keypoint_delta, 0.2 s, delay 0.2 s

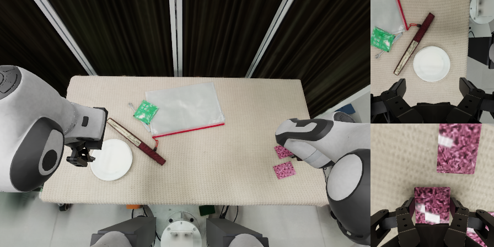R 475 859 214, 1 100 0, 29 0 -96, 55. L -254 557 155, -1 100 3, -4 3 -100, 85. Camera 874, 1 93 36, 100 -1 0

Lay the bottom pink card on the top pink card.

R502490500499501494497500502
